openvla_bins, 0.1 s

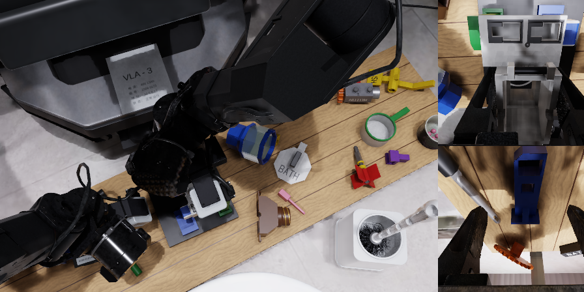R -228 157 708, -27 40 88, 34 89 -30, 71. L -38 63 693, 10 57 82, -91 37 -15, 43. Camera 912, 0 -35 -94

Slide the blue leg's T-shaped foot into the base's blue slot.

126 130 133 128 128 128 130 128 128 128 128 128 128 0
